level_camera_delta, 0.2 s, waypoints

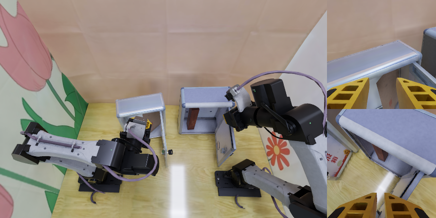R 216 551 314, -38 78 50, 84 6 54, 7. L -94 582 311, 19 12 98, 97 13 -20, 30. Camera 873, -2 85 53, 100 2 0

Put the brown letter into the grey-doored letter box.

R476512497497488502499 L492527501502499497499
